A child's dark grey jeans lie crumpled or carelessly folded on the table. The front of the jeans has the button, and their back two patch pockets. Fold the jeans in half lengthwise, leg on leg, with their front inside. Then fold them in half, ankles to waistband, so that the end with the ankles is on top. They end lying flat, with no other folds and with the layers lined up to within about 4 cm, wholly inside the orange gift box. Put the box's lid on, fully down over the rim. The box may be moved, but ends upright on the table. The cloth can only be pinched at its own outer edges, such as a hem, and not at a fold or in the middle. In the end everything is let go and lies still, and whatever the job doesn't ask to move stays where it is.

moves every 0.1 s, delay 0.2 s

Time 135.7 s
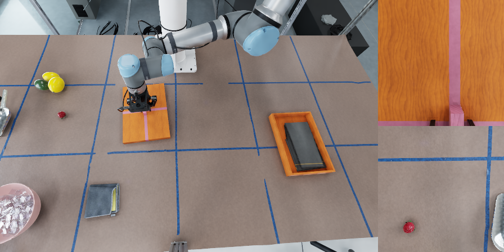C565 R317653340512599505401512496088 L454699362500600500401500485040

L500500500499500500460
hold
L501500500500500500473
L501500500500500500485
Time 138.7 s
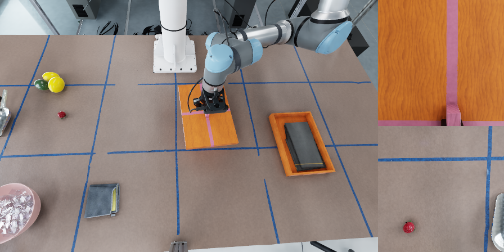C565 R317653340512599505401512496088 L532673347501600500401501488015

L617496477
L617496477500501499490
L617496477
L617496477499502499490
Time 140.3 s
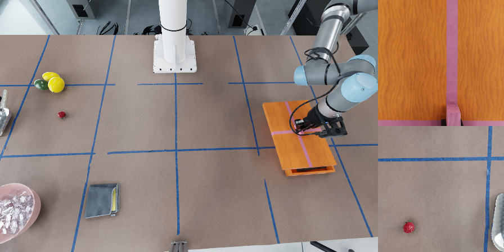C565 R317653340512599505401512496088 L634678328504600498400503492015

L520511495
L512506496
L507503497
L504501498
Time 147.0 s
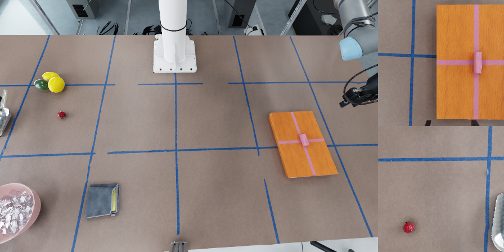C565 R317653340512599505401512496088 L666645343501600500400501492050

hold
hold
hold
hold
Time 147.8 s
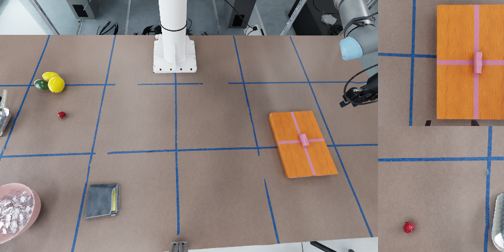C565 R317653340512599505401512496088 L666645343501600500400501492050

hold
hold
hold
hold
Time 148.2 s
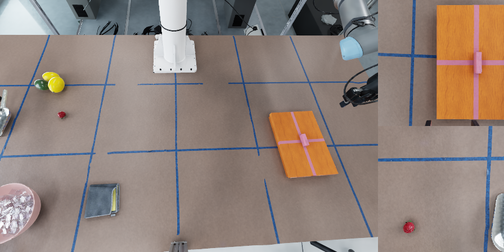C565 R317653340512599505401512496088 L666645343501600500400501492050

done
